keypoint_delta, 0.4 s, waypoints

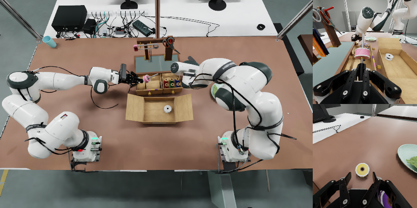R 307 979 676, 58 71 40, 57 0 -82, 76. L -127 899 542, 90 43 7, 7 0 -100, 17. Camera 1027, -1 93 37, 100 1 0

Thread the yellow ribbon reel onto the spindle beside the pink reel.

R508508506503499496497499503 L500500500499500517501500483
